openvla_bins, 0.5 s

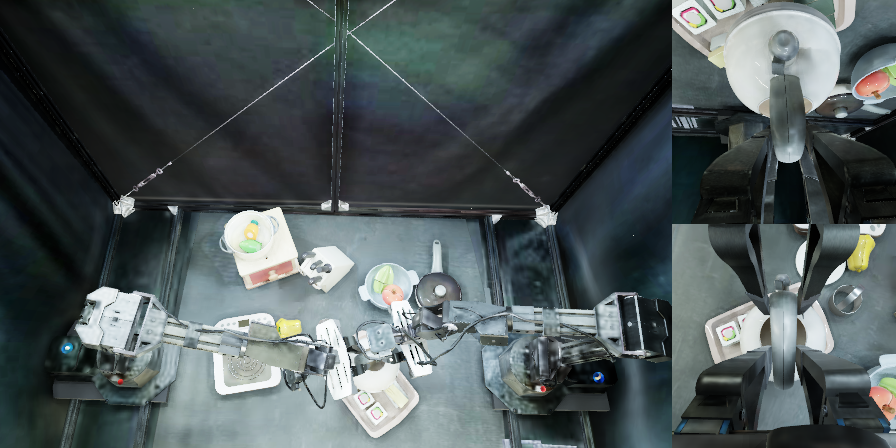R 104 274 1054, -49 49 72, -25 -87 42, 17. L 59 286 1053, 54 24 81, -26 -87 43, 20. Camera 1247, 2 -44 -90

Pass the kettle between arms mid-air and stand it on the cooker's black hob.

128 128 128 128 128 128 179 128 127 128 127 127 127 0
